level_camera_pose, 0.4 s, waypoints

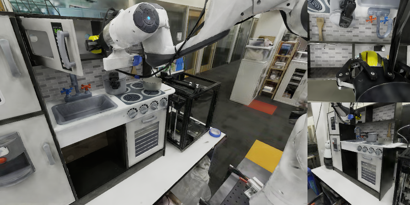R -236 98 664, -65 31 69, -73 0 -68, 55. Camera 356, 2 46 89, 100 -3 0
R441524416435531569427500432055

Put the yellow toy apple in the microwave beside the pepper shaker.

R437522412433527569428500430016
